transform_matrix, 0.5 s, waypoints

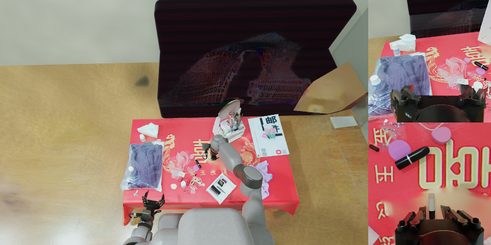R 574 -159 18, 1 4 -100, 100 2 1, 29. L 306 212 199, 82 -12 -56, -16 -99 -2, 88. Camera 62 21 1518, 48 1 -88, -1 -100 -2
right matrix: -0.021 1.000 0.006 0.574 0.999 0.020 0.036 -0.159 0.036 0.007 -0.999 0.018; gripper: 0.029
left matrix: 0.547 -0.162 0.821 0.306 -0.109 -0.986 -0.123 0.212 0.830 -0.022 -0.558 0.199; gripper: 0.088

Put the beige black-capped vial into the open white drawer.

right matrix: -0.025 1.000 -0.001 0.571 0.999 0.025 0.031 -0.159 0.031 0.000 -1.000 0.013; gripper: 0.000
